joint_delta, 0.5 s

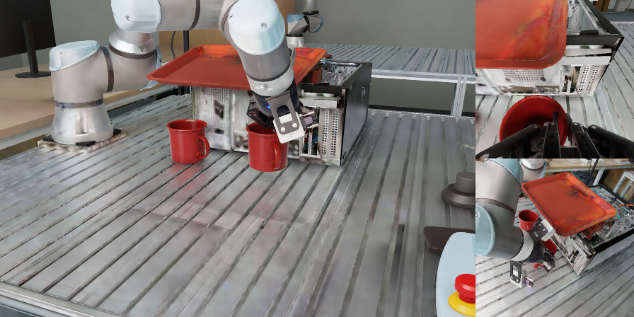R joints 55 -66 100 -96 -57 46, 555 -48 92, -1 67 -74, 100 2 0, 14. Camera 796 -886 352, -36 87 -34, 92 38 0

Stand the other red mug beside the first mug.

R492433610463495488487
